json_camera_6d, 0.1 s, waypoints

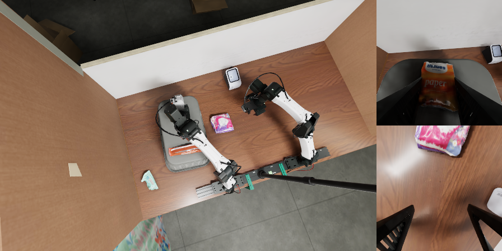R 398 -113 1117, -13 29 95, -49 -85 19, 92. L -55 -103 940, -14 -57 81, 98 -18 4, 53. Camera 1190, 0 -22 -97
{"right": {"position": [0.398, -0.113, 1.117], "rotation": [-0.863, 0.438, -0.251, -0.488, -0.851, 0.194], "gripper": 0.092}, "left": {"position": [-0.055, -0.103, 0.940], "rotation": [-0.123, -0.802, -0.585, 0.982, -0.182, 0.042], "gripper": 0.053}}

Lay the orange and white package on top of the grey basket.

{"right": {"position": [0.397, -0.113, 1.118], "rotation": [-0.868, 0.429, -0.249, -0.480, -0.854, 0.200], "gripper": 0.092}, "left": {"position": [-0.052, -0.095, 0.934], "rotation": [-0.130, -0.801, -0.584, 0.981, -0.191, 0.044], "gripper": 0.048}}
